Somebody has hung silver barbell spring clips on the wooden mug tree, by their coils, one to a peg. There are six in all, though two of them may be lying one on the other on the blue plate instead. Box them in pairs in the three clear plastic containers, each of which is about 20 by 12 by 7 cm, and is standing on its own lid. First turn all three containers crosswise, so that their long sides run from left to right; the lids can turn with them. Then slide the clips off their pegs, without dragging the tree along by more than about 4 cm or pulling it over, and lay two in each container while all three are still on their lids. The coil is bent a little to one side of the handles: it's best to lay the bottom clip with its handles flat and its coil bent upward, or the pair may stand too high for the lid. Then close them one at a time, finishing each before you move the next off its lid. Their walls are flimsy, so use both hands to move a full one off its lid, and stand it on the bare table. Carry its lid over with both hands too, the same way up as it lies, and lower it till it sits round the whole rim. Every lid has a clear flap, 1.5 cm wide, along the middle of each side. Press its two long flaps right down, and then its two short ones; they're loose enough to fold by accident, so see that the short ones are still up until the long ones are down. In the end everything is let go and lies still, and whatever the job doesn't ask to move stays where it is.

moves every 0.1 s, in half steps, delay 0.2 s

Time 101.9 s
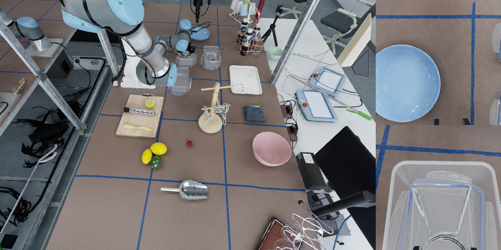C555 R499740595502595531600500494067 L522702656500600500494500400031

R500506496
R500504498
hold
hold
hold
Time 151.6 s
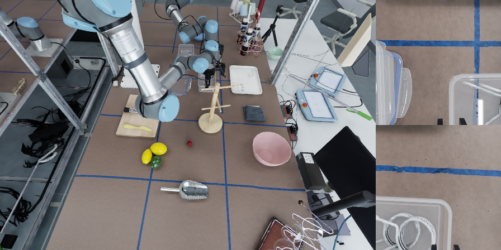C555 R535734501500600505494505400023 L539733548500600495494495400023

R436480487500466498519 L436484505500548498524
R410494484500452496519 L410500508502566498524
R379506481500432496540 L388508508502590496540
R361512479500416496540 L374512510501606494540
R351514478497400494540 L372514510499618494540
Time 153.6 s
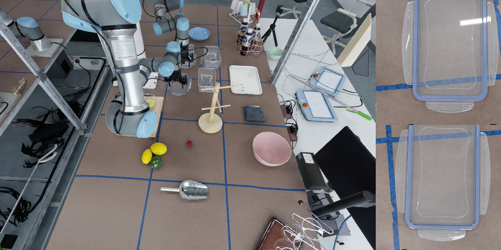C555 R483733494501600505598500481088 L494733550499600495402500517087

hold
hold
hold
hold
hold
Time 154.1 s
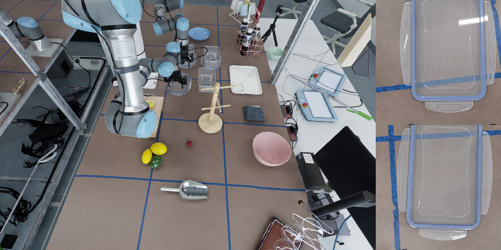C555 R482734494501600506598500482088 L494733550499600495402500519087

R502514500 L500516500
R502530498 L500532500
R504556498 L498558498
R502578496498498500500 L498580498500498500500
R502590496 L496590498
R500594496 L498596498
R500580498 L498582498
R500566500 L498568498
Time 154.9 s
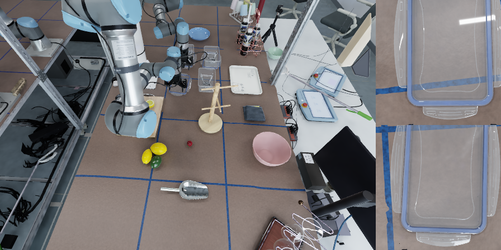C555 R483742494500600505598500482088 L494741550499600495402500518087

R500548500 L498550500
R500534502 L498534500
R500520502 L498522498
R500512502 L500512498
R500506502500500498493 L500508498500500500492
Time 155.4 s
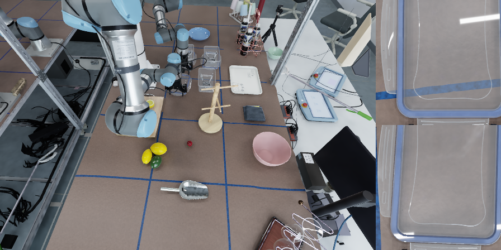C555 R483751494500600505598500483088 L494751550499600495402500518087

R500504500500500498493 L500504498500500500492
R500502500500500498483 L500502498500500500482
R500500500500500500483 L500500498500500500483
R500500500500500500488 L498500498500500500490
R500500498500500500490 L498500498500500500490
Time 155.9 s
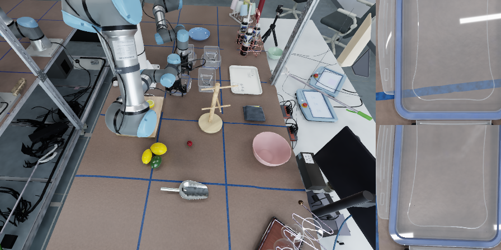C555 R483752494501600505598500483081 L494752550499600495402500518080

R500500500500500500491 L498500498500500500491
R500500500500500500491
R500484500500500500491 L498484498
R500470500 L498468498
R500436500 L498436498
R502406500 L500406500
R504384500 L502384500
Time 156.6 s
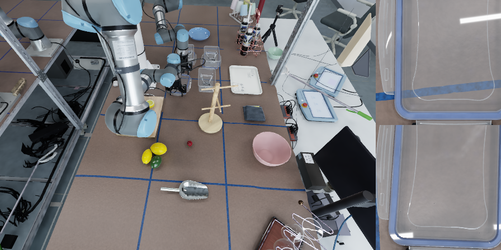C555 R482750494501600505598500483079 L493750550499600495402500518079

R504370500 L502370500
R518380500 L514380500
R530394501 L526392501500498500490
R567422503502496500490 L557422504500496500490
R597446503502494500490 L583446507500492500490
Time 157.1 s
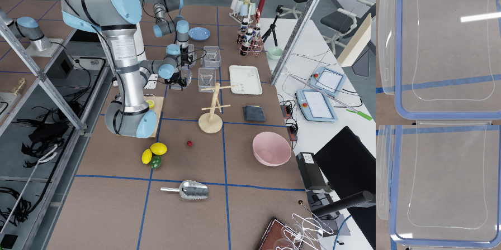C555 R483735494501600505598500483079 L494735550499600495402500518079

R633468506502492500490 L614468508500490500490
R657482505500490500490 L636482507500488500490
R676490507500488500490 L650490510500488500490
R686492506500488500490 L658492509500488500490
R688494506500488500490 L660494509498488500490
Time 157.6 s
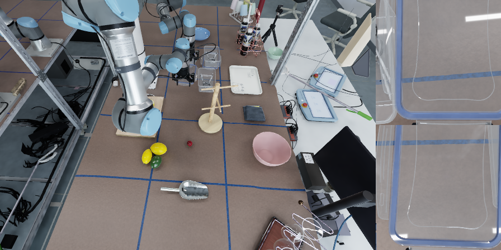C555 R500728494501600505599500486079 L509728551499600495401500513079

R686494508500488500490 L660494509498488500490
R662502506500488500490 L640504507498490500490
R639510505502490500490 L619512505500492500490
R601520503502494500490 L587524505500494500490
R569530503 L561532503
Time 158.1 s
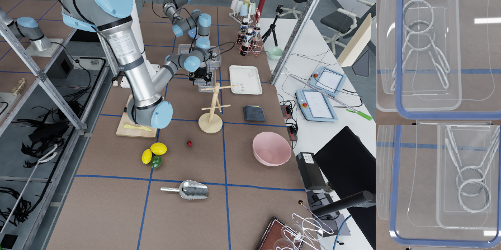C555 R527728495500600504600500493079 L532728552499600495400499507079

R542524501 L536526502
R524518501 L520518502
R514508500 L510510501
R508502501 L506504499
R506498501
